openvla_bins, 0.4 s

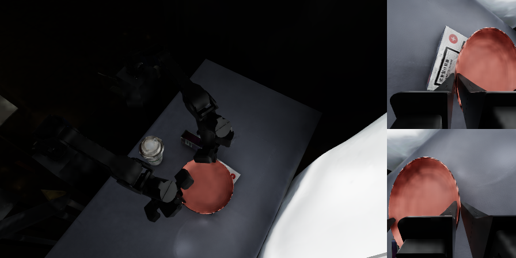R -37 241 845, 59 47 66, -69 72 10, 4. L 74 109 915, 23 83 50, -34 55 -76, 2. Camera 944, 0 -47 -88

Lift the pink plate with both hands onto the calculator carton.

146 126 148 128 128 128 0 146 126 147 128 127 127 0
